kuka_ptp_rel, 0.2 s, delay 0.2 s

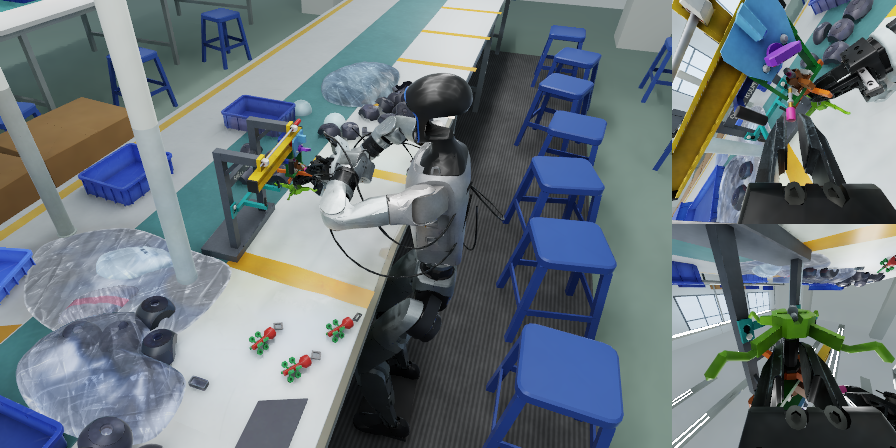R joints -65 -52 101 28 -84 45 -29, 392 -82 147, 62 79 -4, -79 62 1, 14. L joints -85 33 -56 -27 -102 70 78, 327 -28 222, 88 -32 -35, -47 -54 -69, 9. Camera -34 966 893, 22 -75 -63, -96 -28 0

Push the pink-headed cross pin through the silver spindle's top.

R: GRIP(0.0)
L: PTP_REL {A1 -0.70, A2 -0.60, A3 -0.01, A4 1.80, A5 2.50, A6 0.38, A7 -3.47}
L: GRIP(0.0)
